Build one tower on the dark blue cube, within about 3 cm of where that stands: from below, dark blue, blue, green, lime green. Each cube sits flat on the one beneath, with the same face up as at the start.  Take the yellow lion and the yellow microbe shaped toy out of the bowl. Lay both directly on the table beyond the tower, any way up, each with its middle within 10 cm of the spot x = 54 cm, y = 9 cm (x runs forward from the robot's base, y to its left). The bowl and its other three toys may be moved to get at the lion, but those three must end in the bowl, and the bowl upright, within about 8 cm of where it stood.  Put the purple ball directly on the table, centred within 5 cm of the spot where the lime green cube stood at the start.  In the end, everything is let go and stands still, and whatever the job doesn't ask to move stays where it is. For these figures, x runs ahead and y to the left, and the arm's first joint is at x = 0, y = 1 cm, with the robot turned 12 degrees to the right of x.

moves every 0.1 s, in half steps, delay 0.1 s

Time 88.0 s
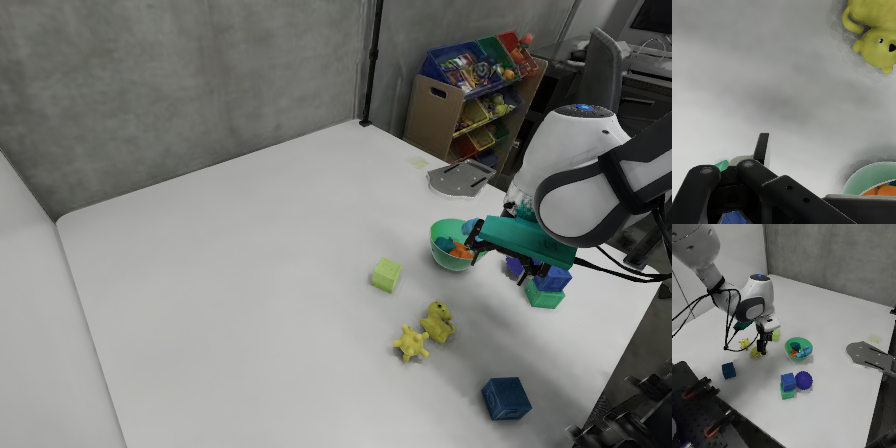C541 R587629360500600499414500551088e626478293

R564480510501464498500
R570480514500462500500
R575480515502458501500
R563484511502464501500
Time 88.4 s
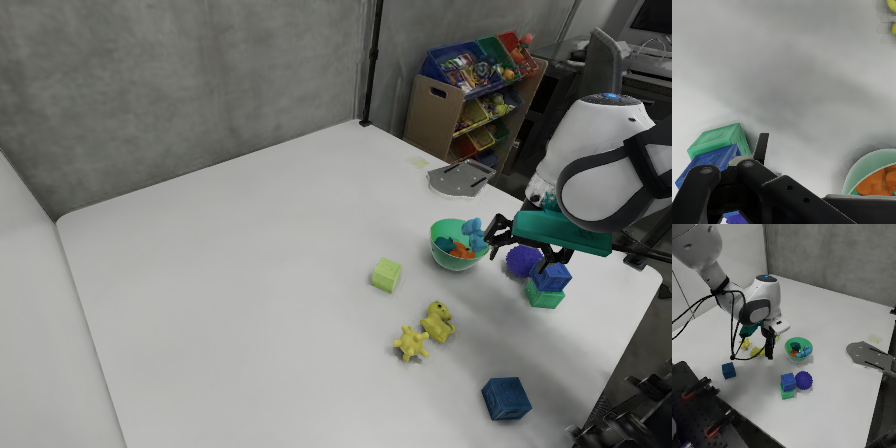C541 R598626364500600499406500533088e631476293

R570486514503462499500
R575488518503458499500
R563490511501464498500
R568494515501476498500
